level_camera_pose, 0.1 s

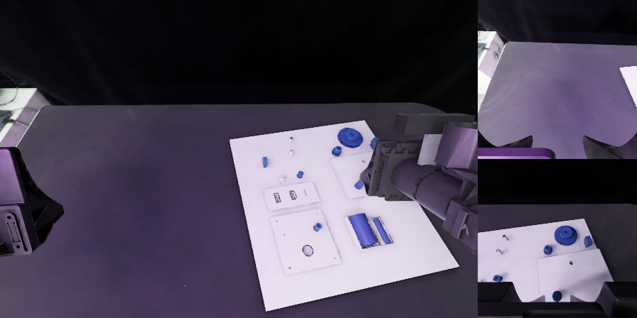R 276 411 225, 0 62 78, 100 -1 1, 36. L -258 277 97, -8 68 73, 100 2 9, 73. Camera 491, 1 84 55, 100 -1 0
R569603306500562578600499501036 L435569274492568573600502509073

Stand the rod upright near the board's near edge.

R570604307501562579600500498036 L435569274492568573600502509074
